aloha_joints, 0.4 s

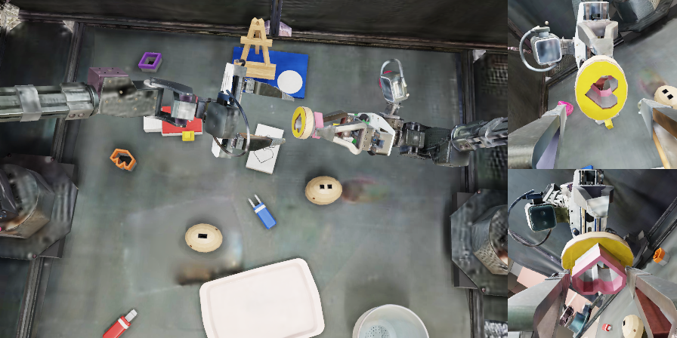R joints -41 17 56 -40 -93 71, 147 -80 198, -1 97 26, 50 23 -83, 47. L joints 28 3 34 55 -31 -13, 152 -21 214, 1 -96 -28, -87 13 -47, 65. Camera -149 16 1015, 25 1 -97, 7 -100 1
[0.491, 0.056, 0.590, 0.968, -0.541, -0.235, 0.99, -0.713, 0.298, 0.977, -0.692, -1.632, 1.236, 0.72]

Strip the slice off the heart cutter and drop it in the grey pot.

[0.484, 0.062, 0.580, 0.965, -0.543, -0.239, 1.00, -0.713, 0.298, 0.977, -0.692, -1.632, 1.236, 0.03]
